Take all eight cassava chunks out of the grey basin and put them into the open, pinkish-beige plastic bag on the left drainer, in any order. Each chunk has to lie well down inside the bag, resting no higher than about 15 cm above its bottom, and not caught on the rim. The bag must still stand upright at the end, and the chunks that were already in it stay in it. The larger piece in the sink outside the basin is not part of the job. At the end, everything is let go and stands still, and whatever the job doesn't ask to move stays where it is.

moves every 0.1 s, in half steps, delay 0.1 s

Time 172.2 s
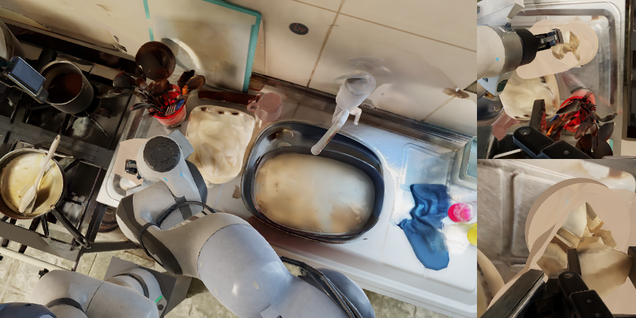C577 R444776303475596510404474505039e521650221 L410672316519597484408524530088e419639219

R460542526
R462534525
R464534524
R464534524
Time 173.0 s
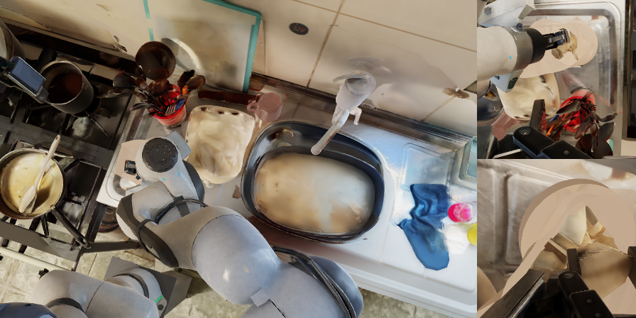C577 R442781304475596509404474505039e519653224 L410672316519597484408524530088e419639219

R469522521501504502511
R471520520501504504511
R473520519501504502506
R473520519
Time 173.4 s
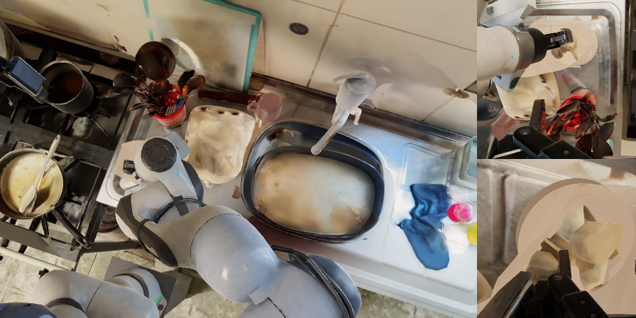C577 R441782305474596510404474506050e518654225 L410672316519597484408524530088e419639219

R476520516
R481518513
R490512508
R497504505
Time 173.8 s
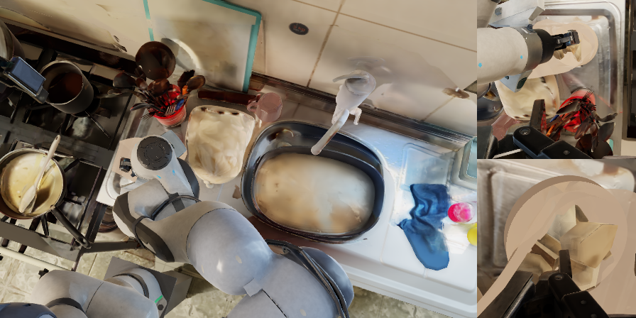C577 R438785307474596510404473507049e517656227 L410672316519597484408524530088e419639219

R501496502
R504490499
R504490499
R505492496
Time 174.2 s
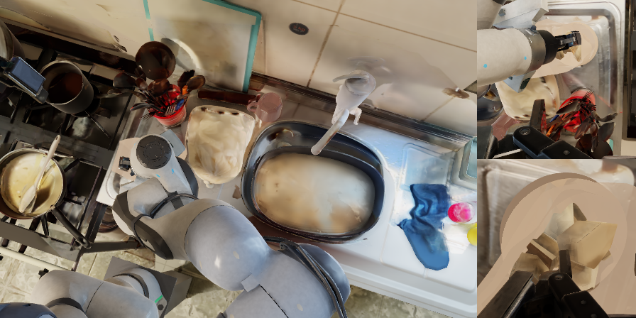C577 R437785307474596510404473507049e516657228 L410672316519597484408524530088e419639219

R505492496
R505494496
R507494496
R506496494
R506498494
R506500494
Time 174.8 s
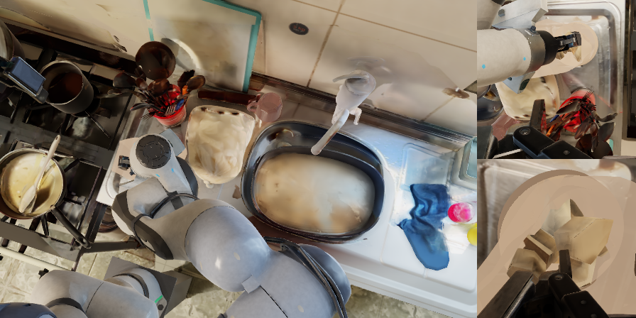C577 R437784308473596511404473507049e516657228 L410672316519597484408524530088e419639219

R508502491
R506502494
R504500494
hold
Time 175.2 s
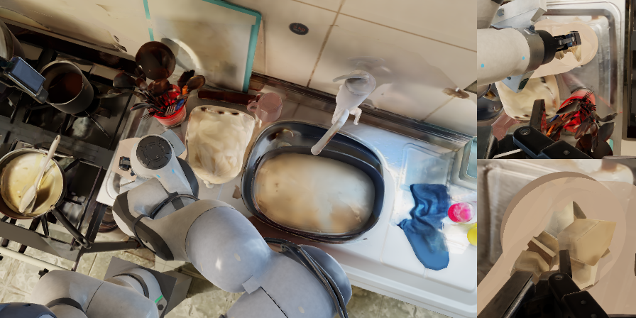C577 R438784307474596510404473507049e517656228 L410672316519597484408524530088e419639219

hold
hold
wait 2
R506478498
R513454496
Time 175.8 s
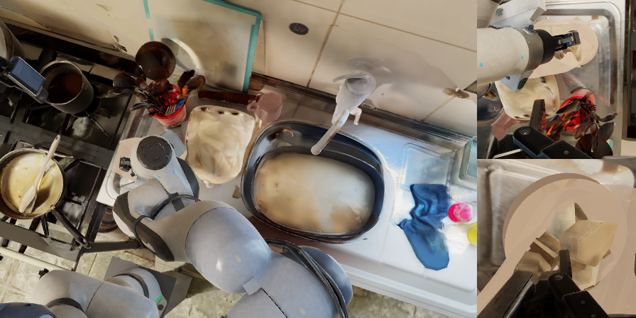C577 R438784307474596510404473507049e517655226 L410672316519597484408524530088e419639219

R522418491
R532392488
R539372483
R541362478
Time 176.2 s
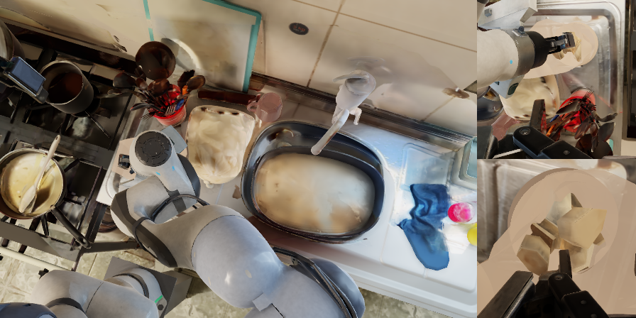C577 R441771306475596511404474507049e522650220 L410672316519597484408524530088e419639219

R540358474
R538360473
R536364474500498506538
R532366475500498506538
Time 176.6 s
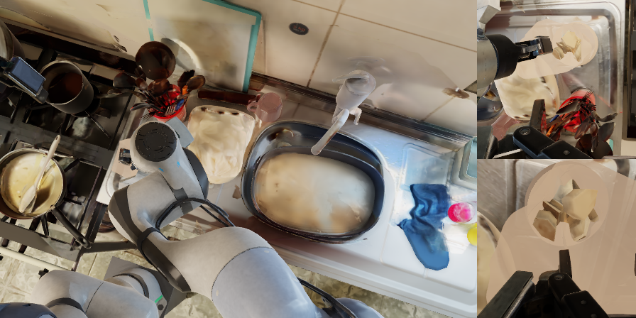C577 R448748304476596511403475508050e529643208 L410672316519597484408524530088e419639219

R519410481500496506537
R506452487498496507524
R494488496497496505512
R489508499497494505500
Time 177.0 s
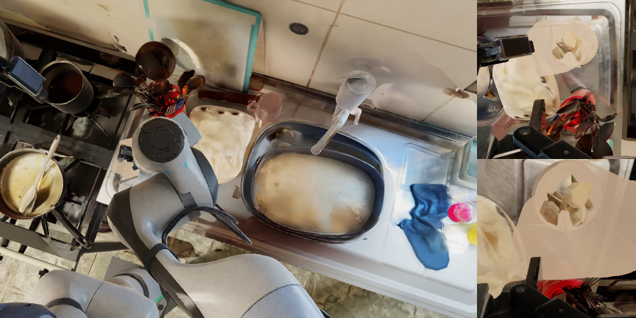C577 R453736301476596512404475508087e534641199 L410672316519597484408524530088e419639219

R486512502497494505500
R485508505498494507500
R484504509498496507500
R487504511
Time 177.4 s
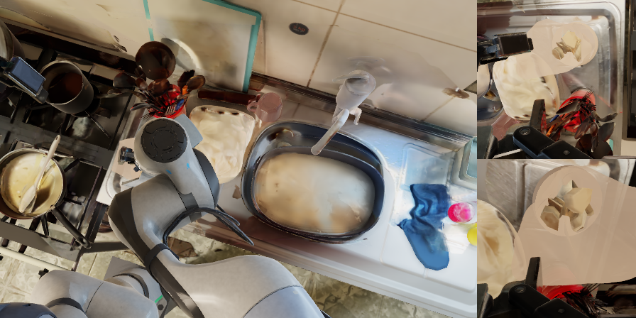C577 R452737300475596510404474507087e534641199 L410672316519597484408524530088e419639219

R489502510
R489500510
R490496508
R492494507
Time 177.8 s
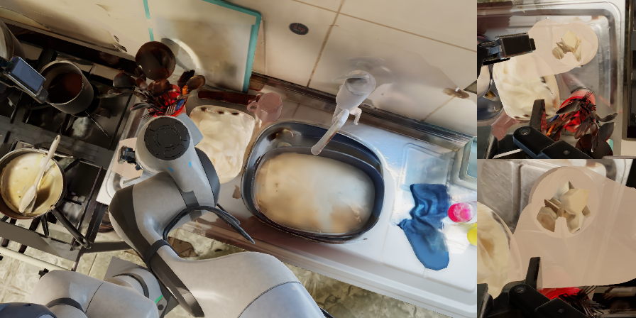C577 R451738301473596510404473507087e533641200 L410672316519597484408524530088e419639219

R495496504
hold
hold
hold
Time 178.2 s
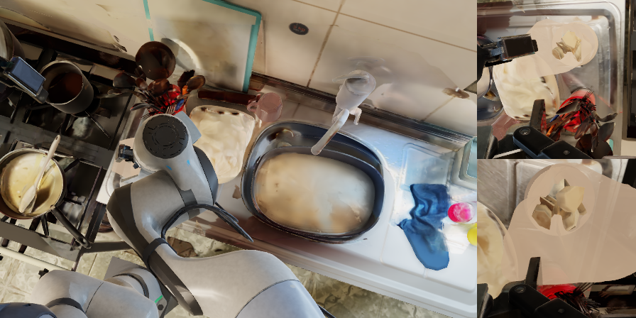C577 R451737302473596511404472507087e533641201 L410672316519597484408524530088e419639219

hold
hold
hold
hold
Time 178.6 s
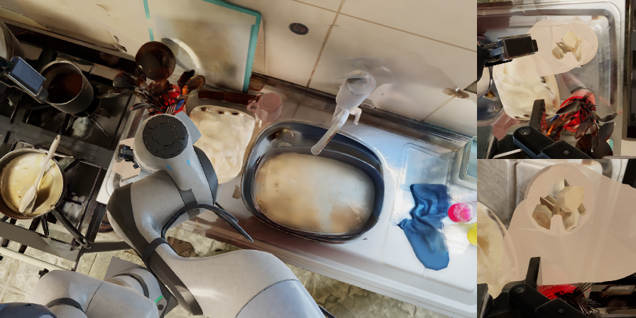C577 R451737302473596511404472507087e533641201 L410672316519597484408524530088e419639219

hold
hold
hold
hold
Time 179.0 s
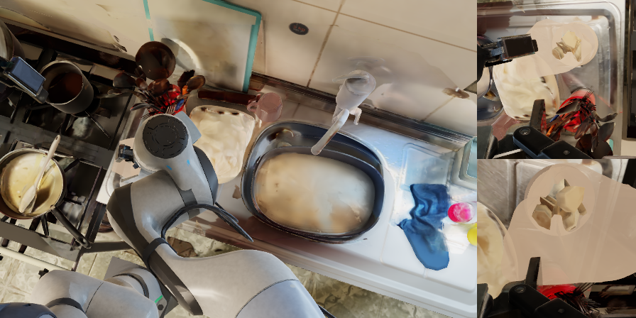C577 R451737302473596511404472507087e533641201 L410672316519597484408524530088e419639219

hold
hold
hold
hold
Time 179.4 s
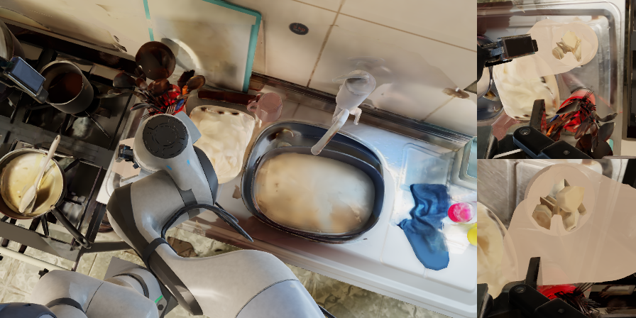C577 R451737302473596511404472507087e533641201 L410672316519597484408524530088e419639219

done
